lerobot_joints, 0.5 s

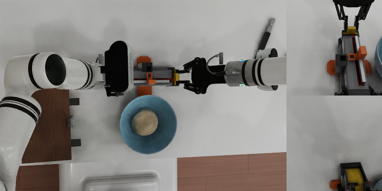R joints 52 95 27 43 -55 48 89, 348 -73 77, -2 55 -84, -100 -3 0, 19. L joints -44 -104 132 38 -103 -52 93, 342 80 45, 2 -54 -84, -100 -3 0, 44. Camera 303 205 854, 0 -22 -98, 1 -98 22
{"right_j1.pos": 52.2, "right_j2.pos": 95.0, "right_j3.pos": 27.1, "right_j4.pos": 43.0, "right_j5.pos": -55.0, "right_j6.pos": 48.1, "right_j7.pos": 89.0, "right_grip.pos": 33, "left_j1.pos": -43.6, "left_j2.pos": -103.8, "left_j3.pos": 132.3, "left_j4.pos": 37.5, "left_j5.pos": -103.2, "left_j6.pos": -51.5, "left_j7.pos": 92.8, "left_grip.pos": 75}

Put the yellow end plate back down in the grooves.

{"right_j1.pos": 52.2, "right_j2.pos": 95.0, "right_j3.pos": 27.1, "right_j4.pos": 43.0, "right_j5.pos": -55.0, "right_j6.pos": 48.1, "right_j7.pos": 89.0, "right_grip.pos": 57, "left_j1.pos": -43.6, "left_j2.pos": -103.8, "left_j3.pos": 132.3, "left_j4.pos": 37.5, "left_j5.pos": -103.2, "left_j6.pos": -51.6, "left_j7.pos": 92.8, "left_grip.pos": 0}
